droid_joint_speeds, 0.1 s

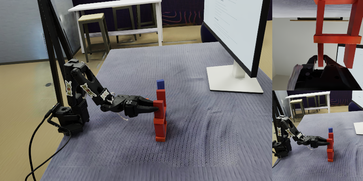R joints 6 9 55 -65 -87, 292 -36 124, 99 -10 2, 10 99 -1, 13. Camera 385 -541 483, -23 84 -50, 97 20 -12

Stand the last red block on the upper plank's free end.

[0.01, -0.01, 0.00, 0.01, 0.01, 0.78]
